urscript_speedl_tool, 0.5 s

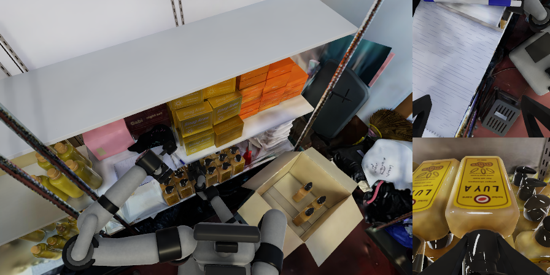R -89 1205 595, -45 31 84, 89 6 45, 25. L -197 889 417, 1 96 28, 74 19 -65, 89. Camera 1441, 0 84 54, 100 0 0

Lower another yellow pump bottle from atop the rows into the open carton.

speedl(in_tool([0.025, 0.026, -0.012, 0.36, 0.07, 0.58]), a=5) # right
rq_move(255) # right
speedl(in_tool([0.000, 0.000, 0.000, 0.00, 0.00, 0.00]), a=5) # left
rq_move(2) # left
